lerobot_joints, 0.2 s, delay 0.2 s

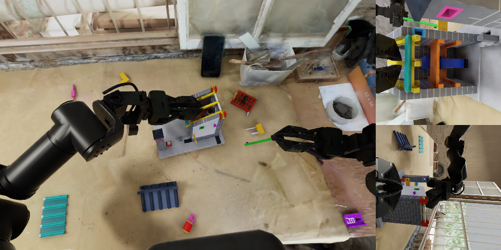R joints -57 -87 100 -97 -78 -49 61, 356 -253 155, 22 97 -2, 97 -22 6, 9. L joints -54 47 -52 -113 -126 -37 31, 465 -44 154, 16 -89 -42, 98 18 0, 7. Camera 164 16 718, 40 -3 -91, -7 -100 0
{"right_j1.pos": -57.1, "right_j2.pos": -86.9, "right_j3.pos": 99.6, "right_j4.pos": -96.7, "right_j5.pos": -77.6, "right_j6.pos": -49.3, "right_j7.pos": 60.7, "right_grip.pos": 9, "left_j1.pos": -54.1, "left_j2.pos": 46.6, "left_j3.pos": -52.2, "left_j4.pos": -112.9, "left_j5.pos": -126.5, "left_j6.pos": -37.0, "left_j7.pos": 31.3, "left_grip.pos": 7}

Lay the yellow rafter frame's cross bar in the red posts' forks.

{"right_j1.pos": -54.9, "right_j2.pos": -83.4, "right_j3.pos": 101.2, "right_j4.pos": -93.4, "right_j5.pos": -81.4, "right_j6.pos": -50.0, "right_j7.pos": 63.0, "right_grip.pos": 0, "left_j1.pos": -54.1, "left_j2.pos": 46.6, "left_j3.pos": -52.2, "left_j4.pos": -112.9, "left_j5.pos": -126.5, "left_j6.pos": -37.0, "left_j7.pos": 31.3, "left_grip.pos": 0}
